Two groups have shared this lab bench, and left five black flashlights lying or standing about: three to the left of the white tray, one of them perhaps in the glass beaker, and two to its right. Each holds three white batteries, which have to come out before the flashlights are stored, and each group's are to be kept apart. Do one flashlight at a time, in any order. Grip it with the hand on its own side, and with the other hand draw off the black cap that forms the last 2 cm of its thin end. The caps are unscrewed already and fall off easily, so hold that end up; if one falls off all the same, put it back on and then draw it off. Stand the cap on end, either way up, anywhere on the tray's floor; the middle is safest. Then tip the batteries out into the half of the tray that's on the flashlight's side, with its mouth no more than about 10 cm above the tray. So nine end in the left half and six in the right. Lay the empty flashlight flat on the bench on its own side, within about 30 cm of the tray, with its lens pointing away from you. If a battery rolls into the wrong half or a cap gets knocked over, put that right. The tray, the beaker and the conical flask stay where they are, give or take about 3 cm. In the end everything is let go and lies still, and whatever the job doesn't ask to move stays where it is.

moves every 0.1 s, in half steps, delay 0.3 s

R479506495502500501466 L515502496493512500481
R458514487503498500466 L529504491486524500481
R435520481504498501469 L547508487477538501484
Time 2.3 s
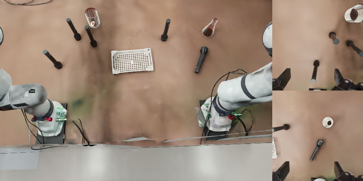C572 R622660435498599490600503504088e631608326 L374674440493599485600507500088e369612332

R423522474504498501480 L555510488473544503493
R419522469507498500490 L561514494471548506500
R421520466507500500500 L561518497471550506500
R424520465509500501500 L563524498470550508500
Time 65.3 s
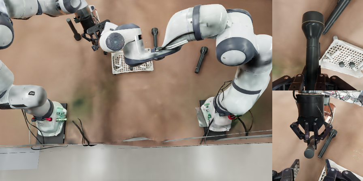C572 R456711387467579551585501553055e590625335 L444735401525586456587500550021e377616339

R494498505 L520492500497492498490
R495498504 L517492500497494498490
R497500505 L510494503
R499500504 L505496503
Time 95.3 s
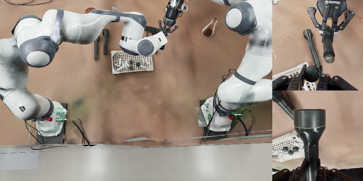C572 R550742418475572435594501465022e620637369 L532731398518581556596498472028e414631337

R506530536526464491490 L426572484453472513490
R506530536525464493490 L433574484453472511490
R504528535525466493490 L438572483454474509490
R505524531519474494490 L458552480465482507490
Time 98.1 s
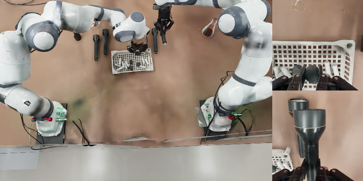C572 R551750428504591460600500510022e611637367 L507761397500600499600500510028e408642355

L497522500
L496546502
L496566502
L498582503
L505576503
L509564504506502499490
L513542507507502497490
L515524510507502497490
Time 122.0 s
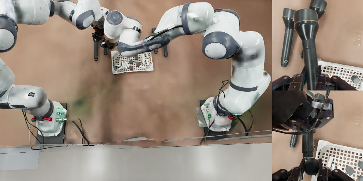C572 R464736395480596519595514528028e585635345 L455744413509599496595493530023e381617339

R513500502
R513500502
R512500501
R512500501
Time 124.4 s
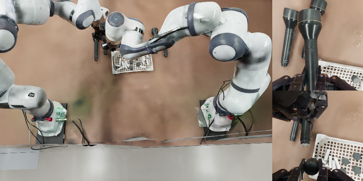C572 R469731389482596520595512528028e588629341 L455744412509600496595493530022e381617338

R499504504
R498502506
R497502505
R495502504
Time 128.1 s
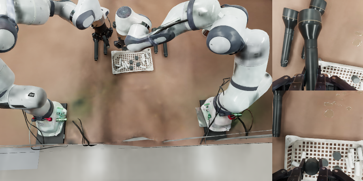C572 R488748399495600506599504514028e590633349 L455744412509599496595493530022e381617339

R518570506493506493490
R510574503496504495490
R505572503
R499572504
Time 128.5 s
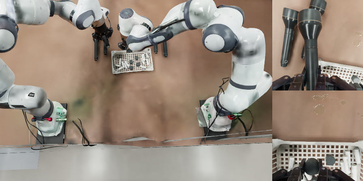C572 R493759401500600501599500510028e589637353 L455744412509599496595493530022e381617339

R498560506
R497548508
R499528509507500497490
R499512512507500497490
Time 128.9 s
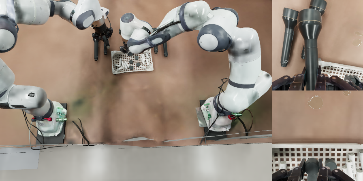C572 R495770401501600497600500509028e587642357 L455744412509599496595493530022e381617339

R499504512507500497490
R502500511507500497490
R503500510507500497514
R504502508507500497511
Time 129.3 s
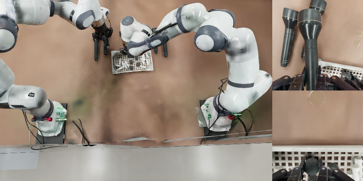C572 R494775400500600496600500509028e585645358 L455744413509599496595493530022e381617339

R503478507507500497511
R502454504
R515426503504502498507
R532406503502502497507
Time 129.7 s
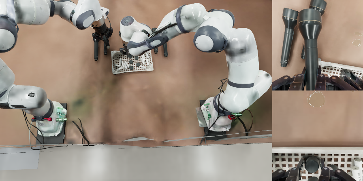C572 R494775401501600498600499510039e585645357 L455744413509599496595493530022e381617339

R550394499501502496505
R551416490
R569430483495502497500 L519504504508504503490
R580444478492502497500 L540508509514506508490
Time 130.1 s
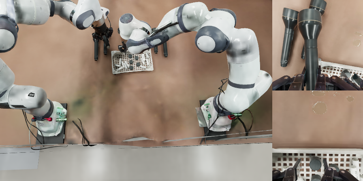C572 R493768404500600501600500510046e586642356 L455744413509599496595493530022e381617339

R592448478491500496500 L562518513522510511490
R600444481492500497500 L578526514526512511490
R604440479492500497500 L579538517531514512490
R604436476494500498500 L574546521533514512490
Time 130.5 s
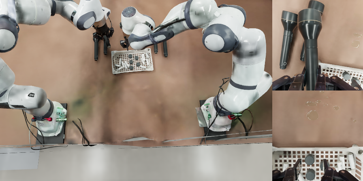C572 R498758406500600503600499509046e591635353 L457745414507600500596494528022e383618339

R604436476494500498500 L565554522535514513490
R602436475494500498500 L560556523538514512490
R602438475494500498540 L552556523541514512490
R602440475494500498540 L546552521542514510490
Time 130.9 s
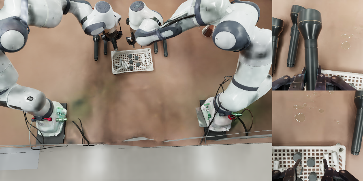C572 R509751408501600502600499509046e597628350 L468750415501599516598496520022e389621342

R593448473495500497539 L534540517539510508490
R584454472495500497529 L524528515535506506490
R561468470494500498519 L513512512531502505490
R542478469494500498510 L506498512528500503490
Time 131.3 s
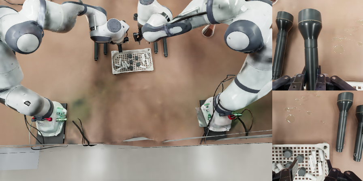C572 R520744409501600502600499509064e604621345 L476759417496593536599499512022e399626344

R531488471 L496490509526500501490
R525492471 L487484508525500503490
R521494474494500498500 L476482502522498504490
R522492476 L468480497521498505490
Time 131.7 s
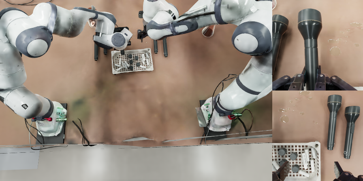C572 R526739409501600502600499509088e608618340 L479762418496586550600500509022e405628343

R520490480 L463474493524498505490
R515492486 L458468490525498506490
R509494491 L458458487528496505490
R502498497 L457450484531496505490
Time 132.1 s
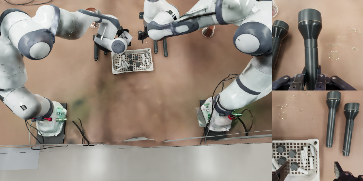C572 R527740406502600500600498509088e609617340 L479762419496581559600499508022e407628341

L461438482534496504490
R498502503 L465434480533498506490
R498502503 L468440482528498505490
R498502503 L471444486521498505490
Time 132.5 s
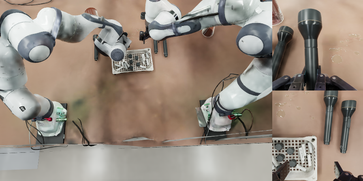C572 R529738405502600500600498509088e610616338 L476760419495572569600499509022e408627338

R496502502 L470450491516498504490
R496502502 L467454494512498504490
R496502502 L469456495510498503490
R496502502 L470458493510498503490
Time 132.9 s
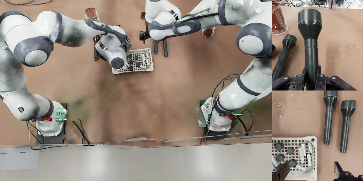C572 R529738405502600500600498509088e610616338 L476755417494563577600499509022e409625334

R496502502 L471458492509498504490
R496502502 L473464490509498504490
R496502502 L473470490506498505490
R496502502 L473476490505498503490
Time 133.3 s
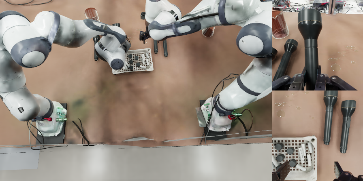C572 R529738405502600500600498509088e610616338 L475751417494560580600499509022e408624333

R496502502 L471480492505498503490
R496502502 L471480492
R496502502 L471480492
R496502502 L477482491
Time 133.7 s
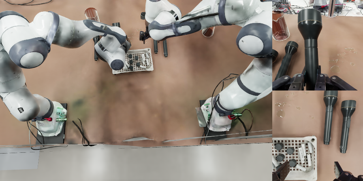C572 R529738405502600500600498509088e610616338 L475750417494559581600499509022e407623332

R496502502 L484484491
L491490496
L497496498
hold
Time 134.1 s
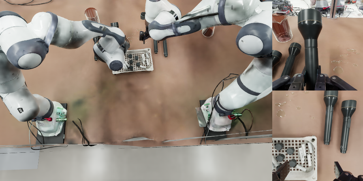C572 R529739405502600499600498509088e610616338 L473748417492557582600500509022e406622330

L502506501
L502508501
L503508502
L503506502
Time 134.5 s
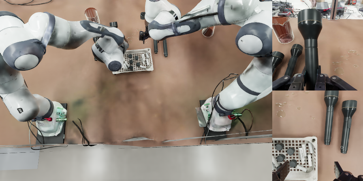C572 R529739405502600499600498509088e610616338 L472746416492557582600500509022e405620329

L503506502
L503506502
L503506502
L503506502
L503506502
L503504502
L505502503
L505502503
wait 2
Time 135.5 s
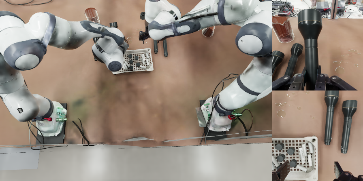C572 R528739405502600499600498509088e610616338 L471747416492557582600500509022e406621329

hold
hold
hold
hold
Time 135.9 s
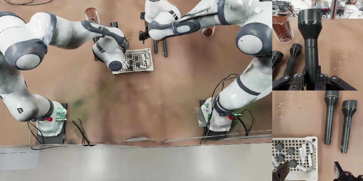C572 R528739405502600499600498509088e610616338 L472747416492557582600500509022e406621330

L488498476490500500490
L478498452480502498490
L468498428471504499490
L458494411467508498490
L448488404465508497490
L444488400465508497490
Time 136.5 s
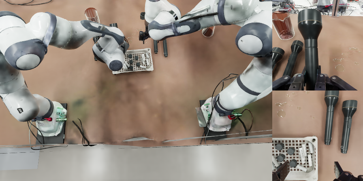C572 R528739405502600499600498509088e610616338 L472749414491561579599500511022e405621329

L440492398467510498490
L440496398470510498490
L443502398470510498490
L445508399470508498490
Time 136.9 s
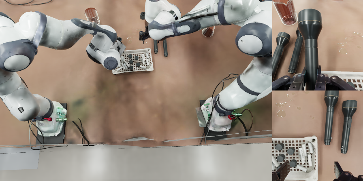C572 R528739405502600499600498509088e610616338 L467751402493574567599500510022e400616326

L448514401472508497490
L448518404472510497490
L450528408474510499490
L454534413475508497490
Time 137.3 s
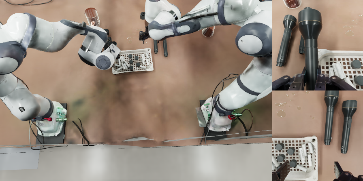C572 R528739405502600499600498509088e610616338 L461754389495583555600500509022e394613321

L459546424475508497490
L465556433478508496490
L474564447482508497490
L482572460485508497490
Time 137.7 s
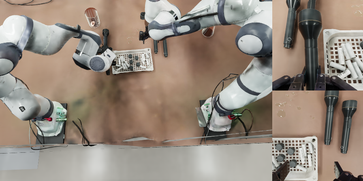C572 R528739405502600499600498509088e610616338 L455760377496590544600501507022e392612320

L491566471490506497490
L497556480491504496490
L504536491494504495490
L510520497497504493490
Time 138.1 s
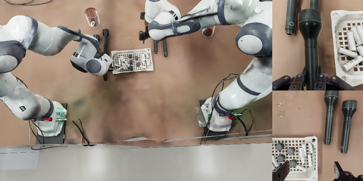C572 R528739405502600499600498509088e610616338 L451768370496593538600502505022e393613323

L511508498497504493490
L510502497499502494490
L506500495499502494525
L505502494499504494525
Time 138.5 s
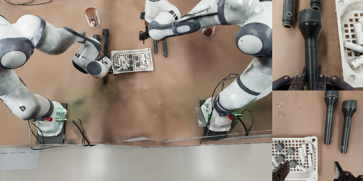C572 R528739405502600499600498509088e610616338 L450774369496593536600503505022e397616327

L505476494498504496525
L501450496497502498516
L497404498498500499507
L492362497
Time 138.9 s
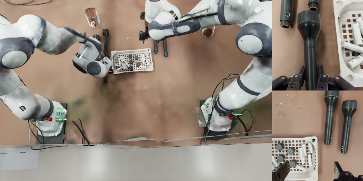C572 R528739405502600499600498509088e610616338 L451774369498593536600501504035e396616327

L483332493502504501540
L473318490505504503540
L461362486506504505540
L458414480505504506532
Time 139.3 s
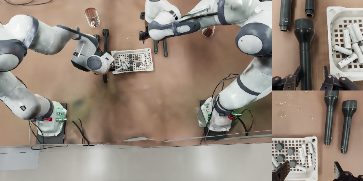C572 R528739405502600499600498509088e610616338 L455764370499595533600499506047e391612321

L460464474503504507523
L467494474497504508515
L473506476497502508506
L478504479497502508500
